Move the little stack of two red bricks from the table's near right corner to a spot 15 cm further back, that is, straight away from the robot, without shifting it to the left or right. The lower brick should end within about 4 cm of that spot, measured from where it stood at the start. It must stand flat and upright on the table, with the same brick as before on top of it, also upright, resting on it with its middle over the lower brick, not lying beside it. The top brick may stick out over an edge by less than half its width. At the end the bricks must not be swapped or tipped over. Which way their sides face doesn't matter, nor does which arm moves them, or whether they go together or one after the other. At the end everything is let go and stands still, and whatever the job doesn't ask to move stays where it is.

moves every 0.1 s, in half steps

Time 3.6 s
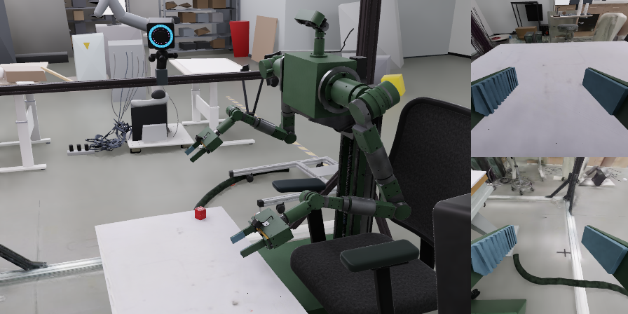C520 R446694786425560474465497594086e566687844 L503698590414538466465503593086e643689641

L492500522500508496500
R499494497 L482494542499514491500
R501494498 L473494573497522484500
L464492596498530478500
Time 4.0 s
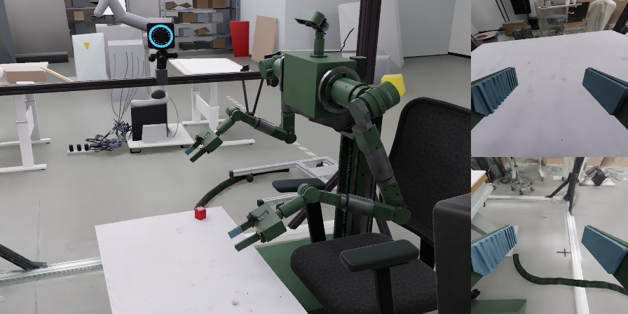C520 R446694786425560474465497594086e566687844 L499699603414547478478507597086e639690634

L458492606498536476494
L455488609498538476494
L454488611498536476500
L454488611496536477500
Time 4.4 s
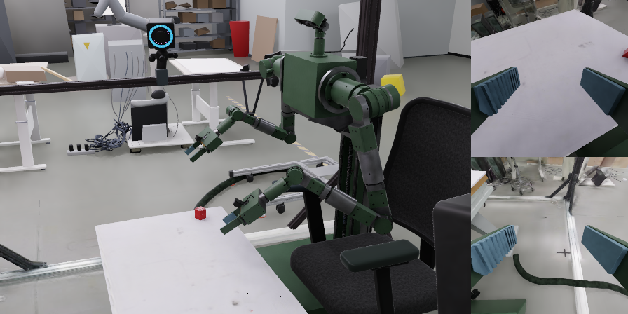C520 R446694786425560474465497594086e566687844 L492698624421561498505510599081e623692621

L454488611496538477494
L454490611498536476495
L452490610498536478500
L453492613498536478500
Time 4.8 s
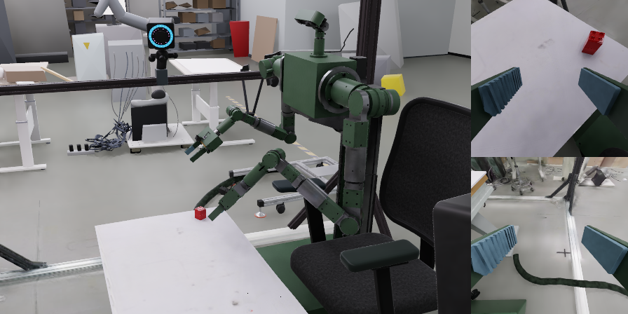C520 R446694786425560474465497594086e566687844 L482698651439577519538508592075e592689617

L455498609496536475494
L455498609496536475494
L463506582498528482500
L474516559500522487500
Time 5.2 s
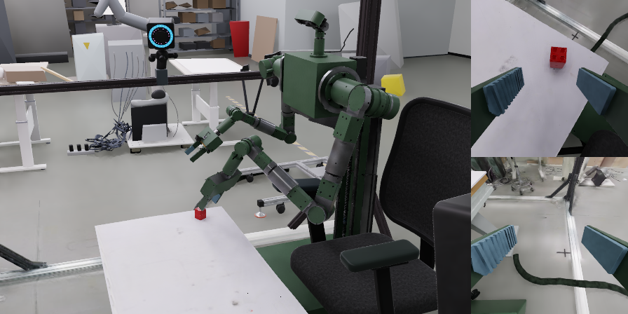C520 R446694786425560474465497594086e566687844 L475701672458586530560501580070e570683621

L485510529500510494500
L495498509
L497494501
L497494501
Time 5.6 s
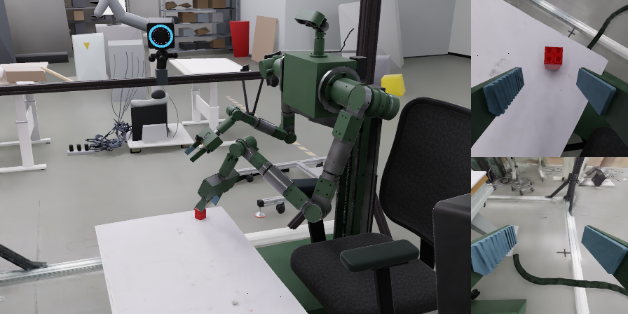C520 R446694786425560474465497594086e566687844 L474703673461587531563500578070e567682622

L496494500
L496496499
L497496501
L497496501
L498494499
L498494499
L496496500
L496496500
L497494501
L497494501
L496496500
L496496500
L498494499
L498494499
L497496501
L497496501
L496494500
L496496499
L498496499
L497494501
L496494500
L482514519500502500500
L469532537500506500500
L466546539500506500494
L465554532501504503494
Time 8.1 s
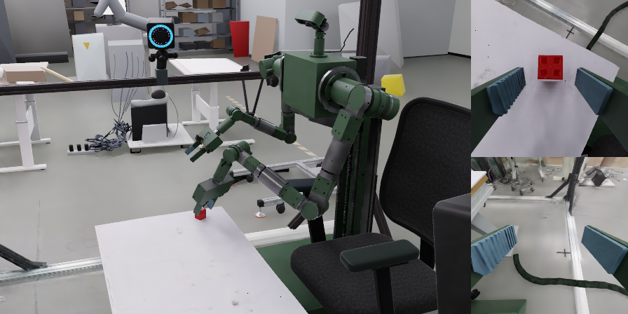C520 R446694786425560474465497594086e566687844 L468711680463587532565500576065e565682625

L475542521501502503488
L484526513500500500489
L491510507500500500488
L495496502500500500488
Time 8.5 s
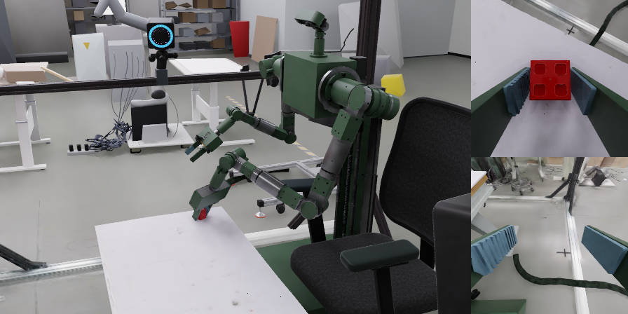C520 R446694786425560474465497594086e566687844 L466717682463587533566500575045e565682627

L496494500500498500488
L496494500501498503488
L497496501501500503488
L497496501500500500488
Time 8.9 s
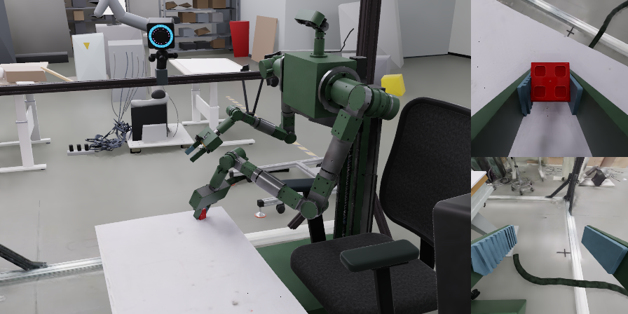C520 R446694786425560474465497594086e566687844 L466717682462587533566500575031e565682627

L497494501500498500488
L496494500500498500494
L496496500500500500494
L496494500500500500494
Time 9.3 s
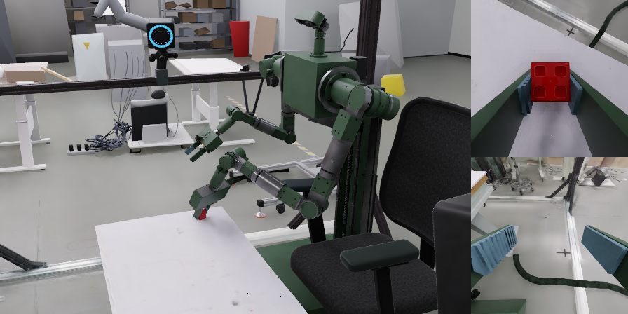C520 R446694786425560474465497594086e566687844 L466717682463587533566500575031e565682627

L497494501500498500504
L498496499
L497496501
L496494500
L496494500
L496496500
L496496500
L497494501
L497494501
L497494501
L496494500
L496496500
L497496501
L498494499
L496494499
L496496500
L497494501
L497494501
L496496500
L496496500
L496494500
L497494501
L497494501
L496494500
L486478497
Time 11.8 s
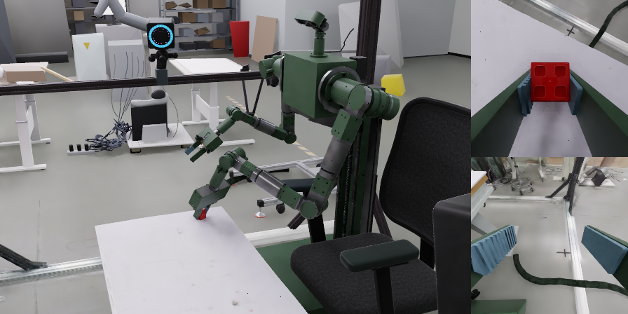C520 R446694786425560474465497594086e566687844 L466717682463587532566500575031e563681627

L479460494
L449456483
L421460472
L408474467
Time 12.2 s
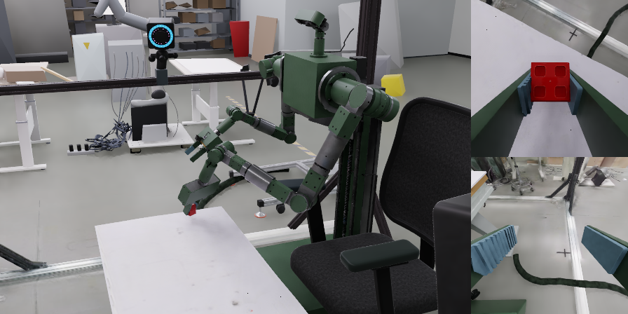C520 R446694786425560474465497594086e566687844 L454710677463587532566500575031e554675627

L403482468
L405496469
L406508467
L428518475
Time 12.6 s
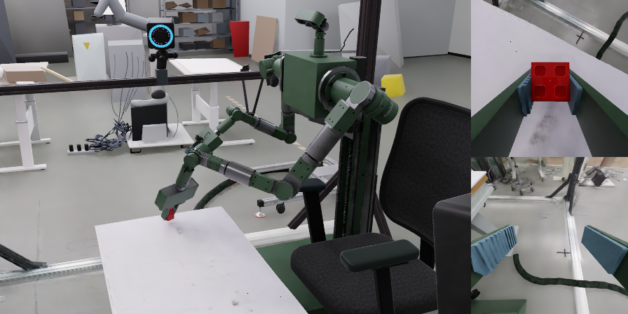C520 R446694786425560474465497594086e566687844 L435712670463587532566500575031e542665627

L449522487
L472518496
L489510500
L495504502
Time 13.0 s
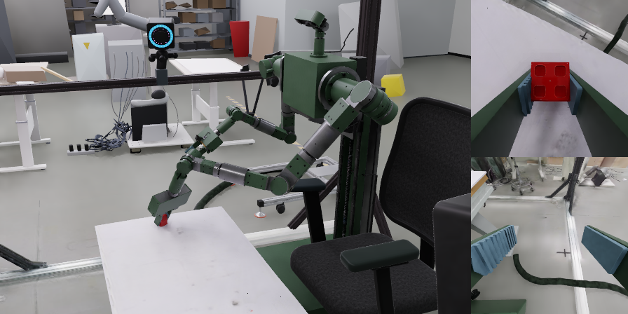C520 R446694786425560474465497594086e566687844 L430717668463587532566500575031e539661628

L497496503e497496490
L497494501e497496490
L497494503
L497494503
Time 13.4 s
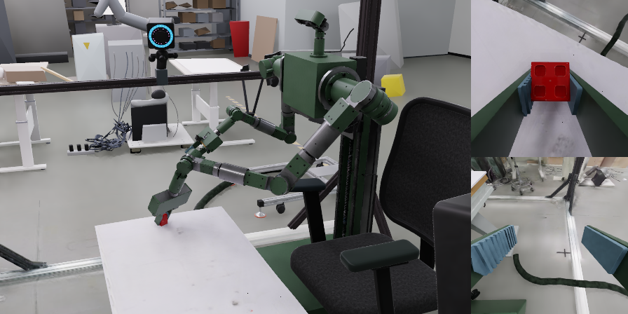C520 R446694786425560474465497594086e566687844 L430717670463587533566500575031e538661627

L497494503
L497494501
L498496499
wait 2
L499498502500500500520
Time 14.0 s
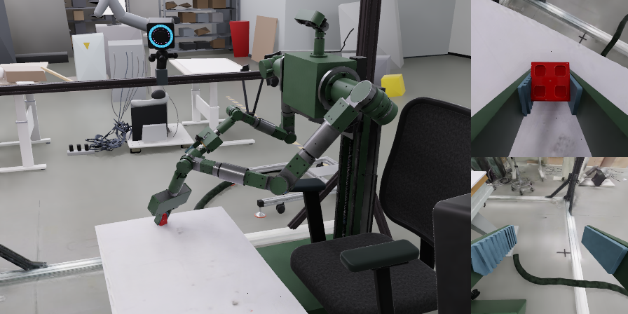C520 R446694786425560474465497594086e566687844 L430716670463587533566500575036e538661627

L499500502500500500520
L500500500500500500509
hold
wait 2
L507480494500500500508
